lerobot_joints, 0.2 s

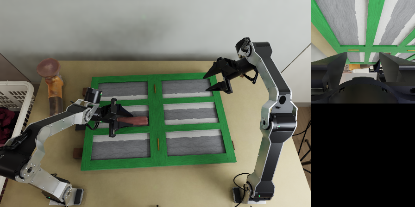R joints 2 129 120 -83 -46 -93, 428 -211 153, -4 70 -71, -100 -5 0, 60. L joints -14 100 50 -12 51 58, 293 117 70, 5 -82 -57, 100 5 2, 38. Camera -1 15 810, 45 -1 -89, 0 -100 1
{"right_j1.pos": 2.3, "right_j2.pos": 128.6, "right_j3.pos": 120.1, "right_j4.pos": -82.9, "right_j5.pos": -46.3, "right_j6.pos": -92.9, "right_grip.pos": 68, "left_j1.pos": -14.1, "left_j2.pos": 99.9, "left_j3.pos": 49.6, "left_j4.pos": -12.3, "left_j5.pos": 50.7, "left_j6.pos": 57.5, "left_grip.pos": 44}

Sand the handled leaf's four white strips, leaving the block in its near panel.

{"right_j1.pos": 2.3, "right_j2.pos": 128.6, "right_j3.pos": 120.1, "right_j4.pos": -82.9, "right_j5.pos": -46.3, "right_j6.pos": -92.9, "right_grip.pos": 69, "left_j1.pos": -13.2, "left_j2.pos": 99.9, "left_j3.pos": 49.2, "left_j4.pos": -14.2, "left_j5.pos": 51.1, "left_j6.pos": 59.3, "left_grip.pos": 0}
